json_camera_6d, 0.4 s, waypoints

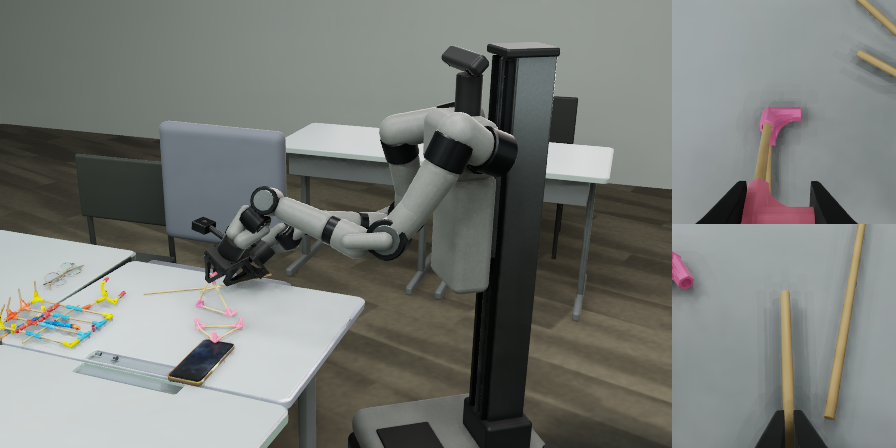R -273 145 1967, -73 66 -18, -48 -31 82, 3. L -290 124 1828, -50 66 56, 52 -29 80, 23. Base. Camera 832, 0 -94 -34
{"right": {"position": [-0.273, 0.145, 1.967], "rotation": [-0.486, -0.689, -0.537, -0.476, -0.306, 0.824], "gripper": 0.003}, "left": {"position": [-0.290, 0.124, 1.828], "rotation": [-0.695, -0.690, 0.201, 0.519, -0.288, 0.805], "gripper": 0.023}, "base": [0.000, 0.000, 0.000]}

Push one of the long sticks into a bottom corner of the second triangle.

{"right": {"position": [-0.184, 0.166, 1.916], "rotation": [-0.314, -0.620, -0.719, -0.828, -0.191, 0.527], "gripper": 0.000}, "left": {"position": [-0.289, 0.125, 1.828], "rotation": [-0.698, -0.687, 0.203, 0.520, -0.292, 0.803], "gripper": 0.000}, "base": [0.000, 0.000, 0.000]}
